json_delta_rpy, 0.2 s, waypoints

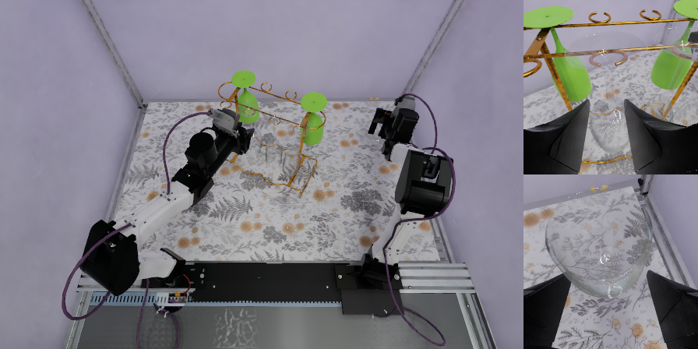R 532 -443 107, 90 -23 -36, -25 -97 0, 90. L 373 77 288, 86 -52 4, -52 -86 -1, 40. Camera -169 19 940, 50 1 -86, 1 -100 -1

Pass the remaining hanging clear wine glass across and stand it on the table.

{"right": {"position": {"x": -34.6, "y": 9.5, "z": 35.8}, "rotation": {"roll": -0.7, "pitch": -2.4, "yaw": 0.1}, "grip": 1.00}, "left": {"position": {"x": 11.6, "y": -9.0, "z": 11.7}, "rotation": {"roll": -3.1, "pitch": -4.9, "yaw": -0.2}, "grip": 0.44}}
